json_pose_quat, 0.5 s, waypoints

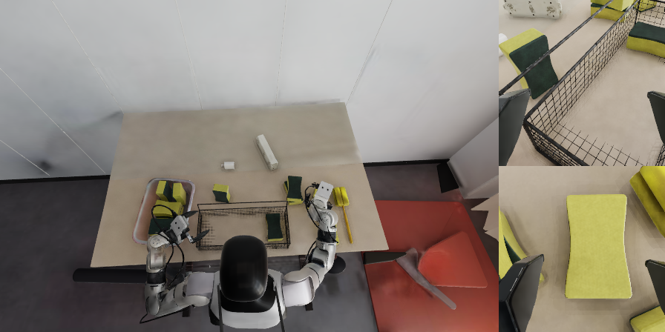R 364 -272 83, 58 -23 -78, -40 -92 -3, 73. L 235 187 146, 59 -74 -33, -80 -60 -8, 81. Camera -82 -21 1110, 50 3 -86, 3 -100 -2
{"right": {"position": [0.364, -0.272, 0.083], "rotation": [0.055, 0.922, -0.199, 0.327], "gripper": 0.073}, "left": {"position": [0.235, 0.187, 0.146], "rotation": [0.228, 0.720, -0.386, 0.530], "gripper": 0.081}}

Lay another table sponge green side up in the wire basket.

{"right": {"position": [0.366, -0.276, 0.082], "rotation": [0.058, 0.935, -0.207, 0.282], "gripper": 0.074}, "left": {"position": [0.235, 0.188, 0.146]}}
